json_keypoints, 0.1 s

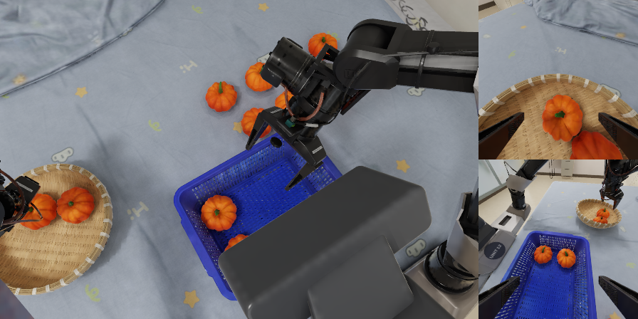R 308 -104 237, -8 56 -83, 99 15 1, 94. L 552 356 105, 43 24 -87, 48 -88 0, 90. Camera 176 46 747, 31 -20 -93, -54 -84 0
{"right": {"points": [317.3, -170.7, 336.7, 251.8, -112.4, 237.0, 364.1, -95.4, 237.9]}, "left": {"points": [500.2, 327.4, 209.4, 578.6, 307.8, 105.1, 526.1, 404.3, 105.3]}}

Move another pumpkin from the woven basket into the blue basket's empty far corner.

{"right": {"points": [317.4, -170.7, 336.6, 251.6, -112.5, 237.0, 364.4, -95.3, 237.8]}, "left": {"points": [501.0, 324.3, 197.0, 579.7, 305.6, 92.4, 524.9, 402.2, 92.9]}}
